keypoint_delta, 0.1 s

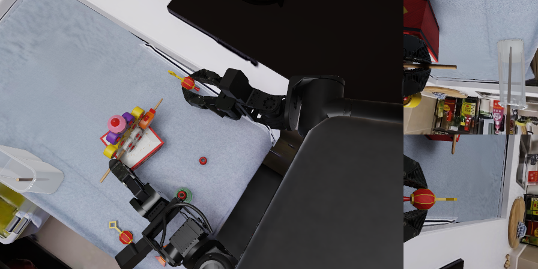R -33 835 322, -76 48 45, 47 -7 88, 30. L -199 805 119, -67 34 66, -29 -94 19, 5. Camera 926, 0 97 22, 100 0 0

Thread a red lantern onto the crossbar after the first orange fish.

R487510460508479536482484483 L500500500502505499499495501
